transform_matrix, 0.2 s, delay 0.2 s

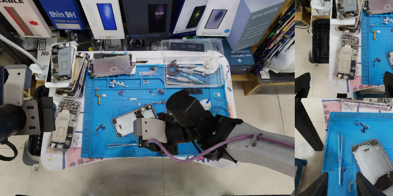R 188 56 67, -3 77 -63, 100 4 0, 33. L 230 297 212, 45 2 -89, 3 -100 0, 86. Camera 80 48 717, 33 -1 -94, -1 -100 0
right matrix: -0.028 0.999 -0.034 0.188 0.632 0.044 0.774 0.056 0.774 0.000 -0.633 0.067; gripper: 0.033
left matrix: 0.890 0.034 0.454 0.230 0.030 -0.999 0.016 0.297 0.454 -0.001 -0.891 0.212; gripper: 0.086

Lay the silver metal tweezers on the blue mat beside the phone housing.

right matrix: -0.046 0.997 -0.054 0.205 0.816 0.069 0.574 0.026 0.576 -0.018 -0.817 0.138; gripper: 0.057
left matrix: 0.890 0.034 0.455 0.230 0.030 -0.999 0.016 0.297 0.455 -0.001 -0.891 0.212; gripper: 0.087
